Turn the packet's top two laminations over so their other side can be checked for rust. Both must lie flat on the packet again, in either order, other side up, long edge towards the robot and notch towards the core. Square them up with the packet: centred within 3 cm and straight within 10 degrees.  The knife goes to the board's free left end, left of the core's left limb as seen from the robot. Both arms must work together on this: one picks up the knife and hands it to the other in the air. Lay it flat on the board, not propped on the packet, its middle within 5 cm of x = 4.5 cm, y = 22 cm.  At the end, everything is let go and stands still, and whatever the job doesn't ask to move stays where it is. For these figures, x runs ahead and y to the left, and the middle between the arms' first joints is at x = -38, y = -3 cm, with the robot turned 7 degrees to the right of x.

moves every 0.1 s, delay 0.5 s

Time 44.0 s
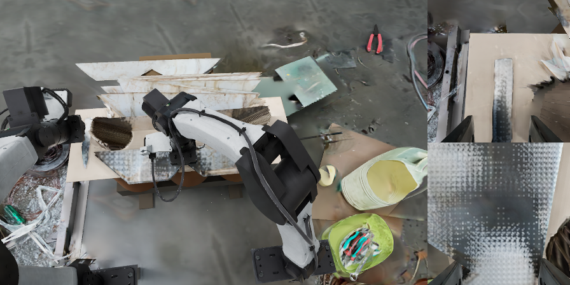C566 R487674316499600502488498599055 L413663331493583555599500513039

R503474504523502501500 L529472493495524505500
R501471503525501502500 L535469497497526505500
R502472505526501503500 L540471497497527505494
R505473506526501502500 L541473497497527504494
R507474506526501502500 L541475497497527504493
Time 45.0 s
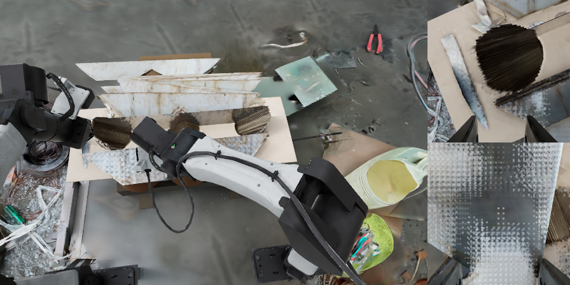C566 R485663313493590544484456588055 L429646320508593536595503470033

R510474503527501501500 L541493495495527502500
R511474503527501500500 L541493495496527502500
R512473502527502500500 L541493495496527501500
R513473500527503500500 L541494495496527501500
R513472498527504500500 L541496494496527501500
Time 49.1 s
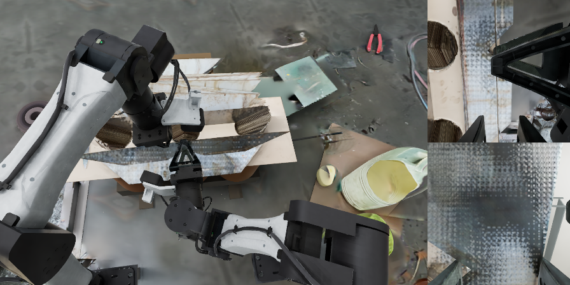C566 R490641310487507599496400507055 L480630308521598495513493401024

L502513499
L502517497
L501516495
L499509496
L499507496500498500500
L499506496
L499507495
L500506495
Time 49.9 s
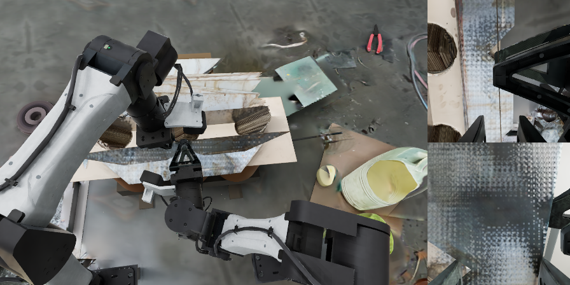C566 R490641310487507599496400507055 L482633309520598495512492401024

L499503495
L499500495
L498499495
L498498496501498499476
L498497495501498499476
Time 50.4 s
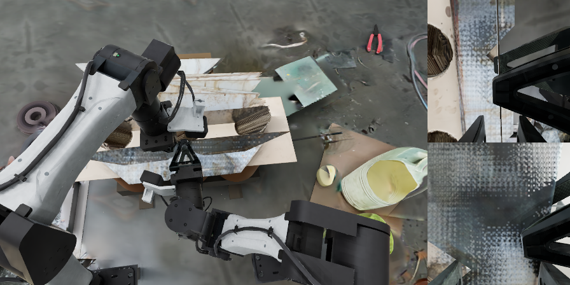C566 R490641310487507599496400507055 L482638308520598494512491401024

L499496496502498499494
L498496496
L498496496
L498496496
L498496496
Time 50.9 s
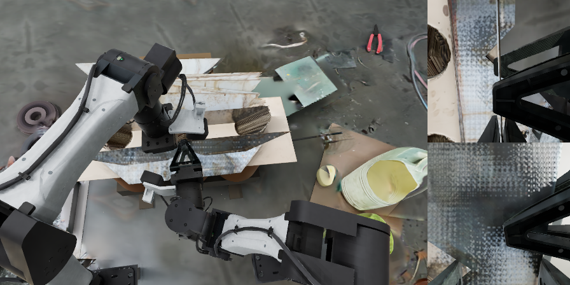C566 R490641310487507599496400507055 L482640308520598493513491401004

L499496497
L499496497
L500497498
L501497499
L501497500
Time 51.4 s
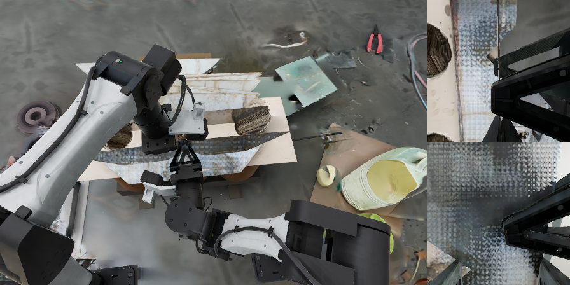C566 R490641310487507599496400507055 L482640308520598495514492401002

L501497500
L501498500
L501498500
R500500500500501500514 L501498500
R500500501500501500512 L501498500
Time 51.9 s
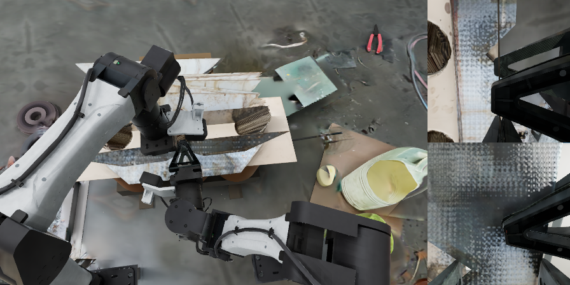C566 R489640309486507599496400507055 L482639307520598495515492401002

R500500500500501499506
hold
L499503502
L499503502
R502500485 L498503501
R505499471500499499500 L497503501
R508496460 L497503501
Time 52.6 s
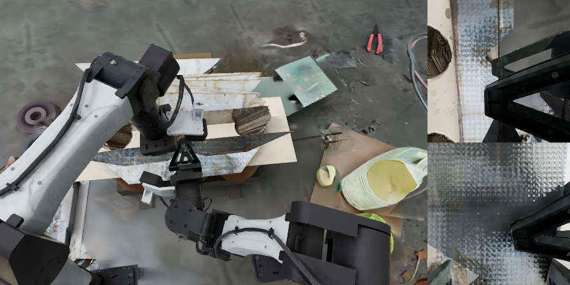C566 R489640309486507599497400507066 L482638307522598496513493401002

R520494462496496501500 L487506499504500502499
R530492467492494501500 L477509497507500503499
R526489480493496508500 L478506497507500503499
R520487493489495513500 L472504497510500504499
R520494502484493506500 L469508497513500504499
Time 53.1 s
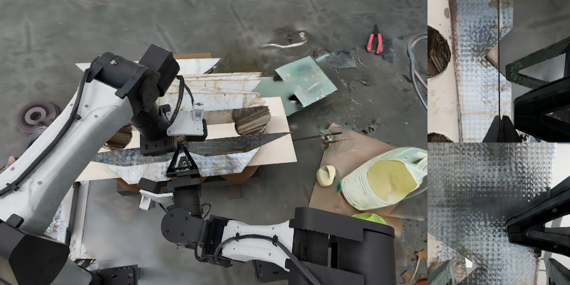C566 R488639304485507599496400507066 L482638307522598496513493401002

R517488507479490507500 L464512493514500505499
R509481510476489511500 L465512492515501506499
R503484510475488510500 L469512491515501506499
R500490508474487506500 L471512490515501507499
R497494506473487504500 L474512488515501507499
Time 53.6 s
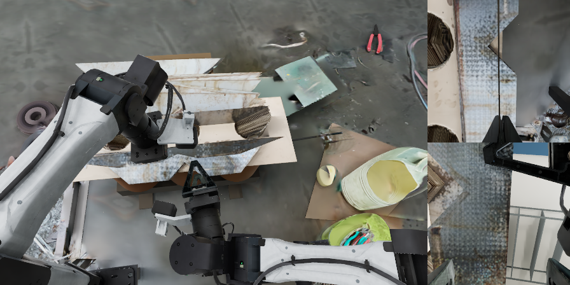C566 R499635294479518596488402516066 L476641305521598504513501401002

R494495505473487503500 L476511487515501507499
R489499505473488503500 L481509486515501506499
R486504506473489501500 L485508485515500506499
R481512506473491498500 L492507484515500505499
R479517506473492497500 L498507483514500505499
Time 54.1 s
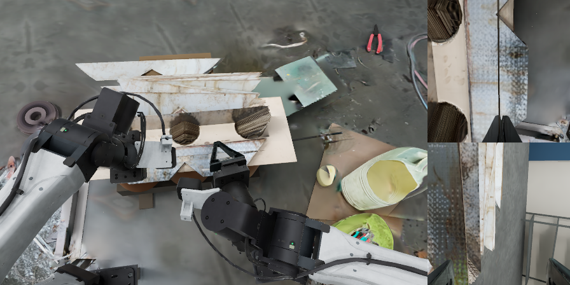C566 R509627300474544586491410543066 L466646300518595524511522403002

R476522506474494496500 L504506484514499504499
R476523507476496496500 L506506485514496504499
R474527507476498495500 L507506487514494503499
R475529508476500495500 L507506489515492503499
R474532509476502494500 L508506491516490503499
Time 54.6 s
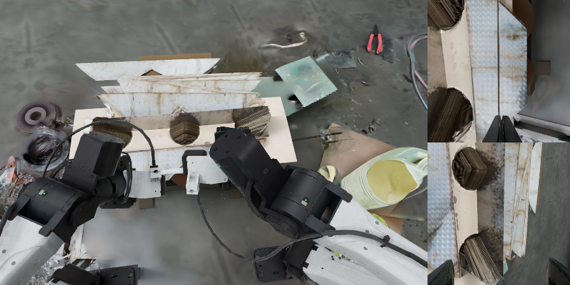C566 R509627306473570566488430570066 L461648292517588544507543410002

R474534508477503494500 L508507492517489503499
R474538507477504494500 L508507494519487502499
R475540506478505494500 L507506496521486501499
R482531504483505496500 L501502502518485501499
R484533502485505497500 L501503502518485501499
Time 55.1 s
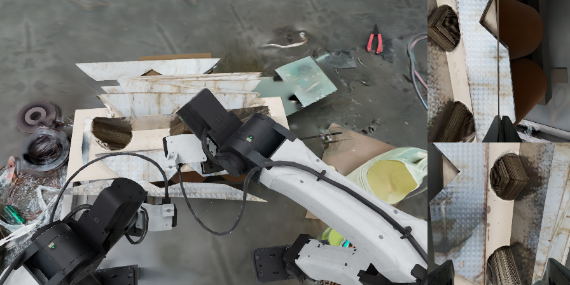C566 R502636310482590540480457588066 L469651283519580557498558419002

R485535501486505497500 L505504500520486500499
R484540501485505496500 L508504498521487499499
R490532499488504497500 L501499503518487499499
R494528497491503499500 L499496506518488497499
R495523497493502501500 L501493506518490496499
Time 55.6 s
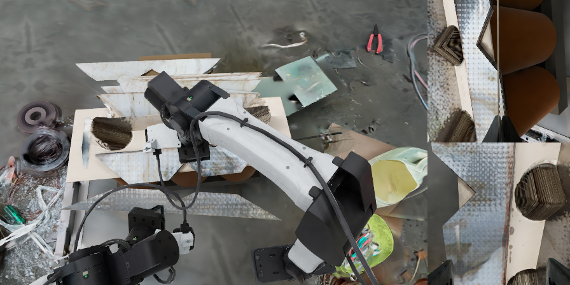C566 R493649314495598517482482597066 L477655276518569570497571430002

R497526496493501500500 L502496504517492497499
R497528496493501500500 L501495504516492498499
R500527495493501499500 L501494505515493497499
R502526494493501498500 L501492505514493497499
R503527493493501498500 L502490506514494496499
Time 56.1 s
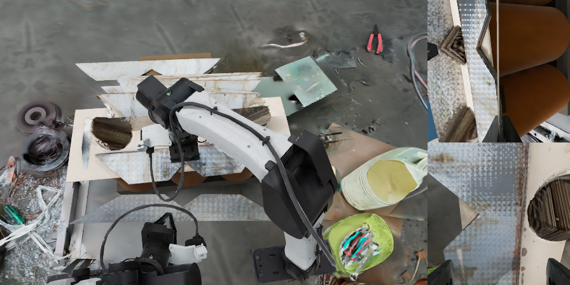C566 R489659315501600507486493599066 L482660272512560579498580440002

R503527492493501498500 L504489505513495496499
R504527491492501498500 L505488505513496496499
R504526491492501498500 L506488505513496496499
R505524491493501498500 L506486506512496496499
R505521491493500498500 L506485507511496495499
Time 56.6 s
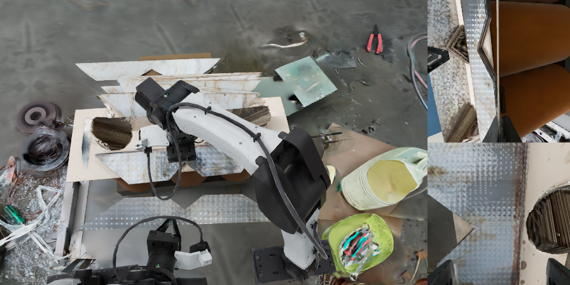C566 R487663317500600507487493599066 L483663271509554584498584446002

R505519491493500498500 L505484507511497495499
R505518492493500498500 L504485507510497496499
R505518492493500498500 L503486506510497497499
R505517492494500498500 L503486506510497497499
R505514492495500499500 L503487506509498497499
